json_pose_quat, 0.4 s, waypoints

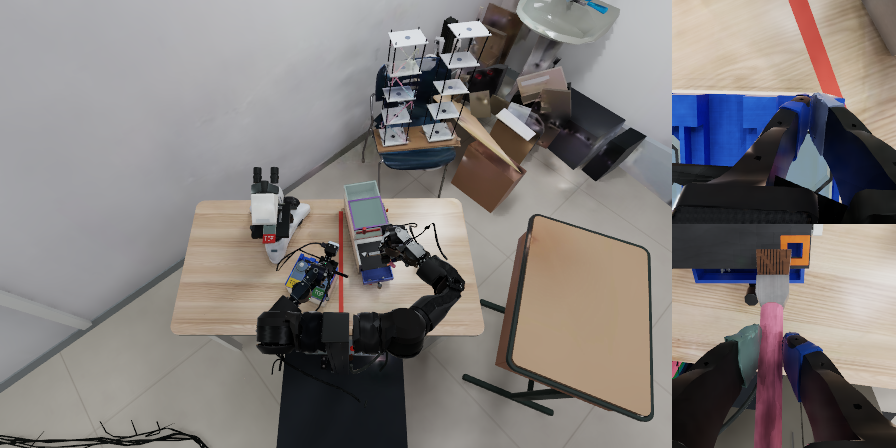R 305 -172 191, -1 0 -100, 18 -98 0, 13. L 317 37 119, 49 -21 -84, -38 -92 1, 0. Camera -167 -11 1354, 47 2 -88, 1 -100 -2
{"right": {"position": [0.305, -0.172, 0.191], "rotation": [0.000, 0.996, 0.090, -0.003], "gripper": 0.013}, "left": {"position": [0.317, 0.037, 0.119], "rotation": [0.059, 0.942, -0.187, 0.273], "gripper": 0.000}}

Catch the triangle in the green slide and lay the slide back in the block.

{"right": {"gripper": 0.000}, "left": {"position": [0.299, 0.048, 0.102], "rotation": [0.052, 0.943, -0.188, 0.271]}}
